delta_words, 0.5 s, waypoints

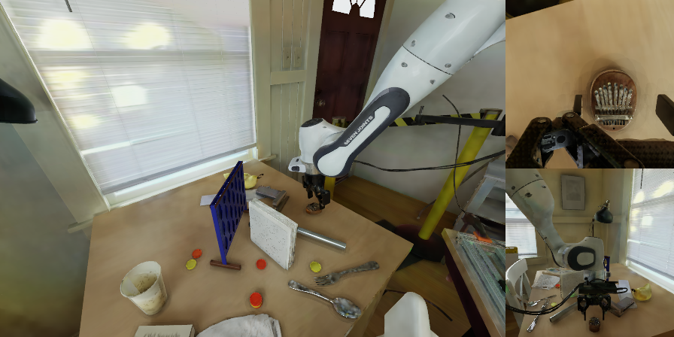R 230 494 601, 16 99 7, 34 1 -94, 74. Camera 537, -3 47 88, 100 6 0

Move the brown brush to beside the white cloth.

R left 2 down 30 away 2 tipnear 1 ccw 1 tipleft 1 close 1
